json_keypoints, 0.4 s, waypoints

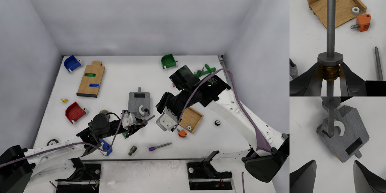R 200 -70 249, -6 60 -80, 47 72 51, 42. L 179 7 161, 32 -94 -12, -95 -31 -7, 20. Camera -109 9 852, 53 -2 -85, -2 -100 1
{"right": {"points": [206.8, -142.2, 345.3, 185.1, -93.0, 233.6, 214.5, -47.9, 265.2]}, "left": {"points": [141.0, 119.5, 175.2, 159.8, 0.3, 159.3, 197.9, 12.7, 162.3]}}

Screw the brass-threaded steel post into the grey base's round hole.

{"right": {"points": [203.7, -136.9, 333.9, 176.7, -87.7, 223.5, 206.2, -43.2, 253.0]}, "left": {"points": [141.9, 118.8, 169.3, 168.1, 2.1, 155.6, 187.6, 8.1, 157.1]}}
